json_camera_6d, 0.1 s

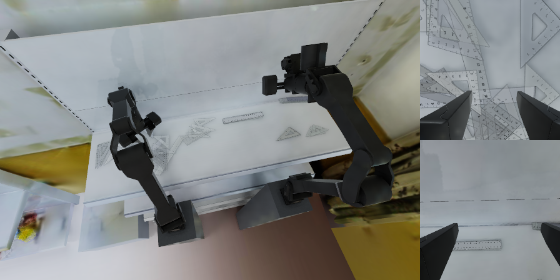R 257 -217 663, -15 -36 92, 98 -16 9, 86. L -290 -8 792, -2 53 85, 70 -60 39, 45. Camera 754, 0 -48 -87
{"right": {"position": [0.257, -0.217, 0.663], "rotation": [-0.114, -0.919, -0.376, 0.983, -0.160, 0.093], "gripper": 0.086}, "left": {"position": [-0.290, -0.008, 0.792], "rotation": [-0.713, -0.601, 0.360, 0.701, -0.600, 0.386], "gripper": 0.045}}

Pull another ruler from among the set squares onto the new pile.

{"right": {"position": [0.257, -0.217, 0.663], "rotation": [-0.114, -0.919, -0.378, 0.983, -0.160, 0.093], "gripper": 0.086}, "left": {"position": [-0.326, 0.001, 0.795], "rotation": [-0.838, -0.460, 0.292, 0.545, -0.727, 0.418], "gripper": 0.044}}
